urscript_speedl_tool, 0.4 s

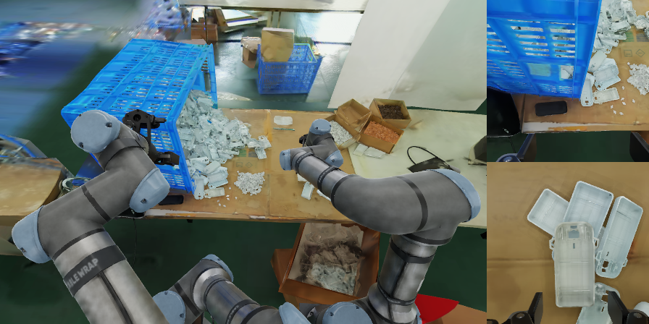R 312 911 672, 1 100 4, 100 -1 -7, 64. L -244 559 442, 2 88 47, 100 -1 -4, 88. Camera 982, 2 78 63, 100 -2 0

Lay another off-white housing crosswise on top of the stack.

speedl(in_tool([0.000, 0.000, 0.018, 0.00, 0.00, 0.00]), a=5) # right
rq_move(69) # right
speedl(in_tool([0.000, 0.000, 0.000, 0.00, 0.00, 0.00]), a=5) # left
rq_move(0) # left
